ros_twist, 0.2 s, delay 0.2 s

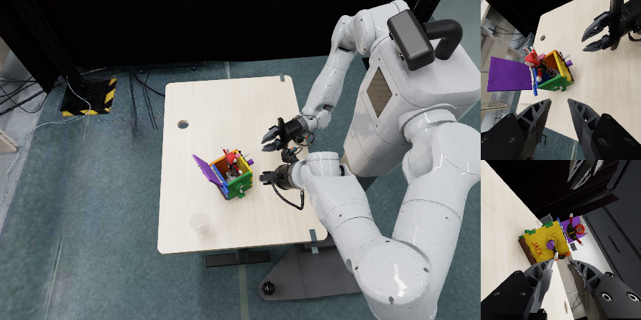R 293 -147 109, 88 47 0, 19 -35 92, 30. L 312 46 206, 43 -39 -82, -90 -14 -41, 29. Camera 428 470 1071, -4 -50 -86, -100 9 0

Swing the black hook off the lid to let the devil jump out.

right_twist: {linear: {x: -0.007, y: 0.000, z: 0.003}, angular: {x: 0.00, y: 0.00, z: 0.00}}
right_gripper: {position: 0.030}
left_twist: {linear: {x: -0.008, y: 0.015, z: 0.014}, angular: {x: 0.00, y: 0.00, z: 0.00}}
left_gripper: {position: 0.030}
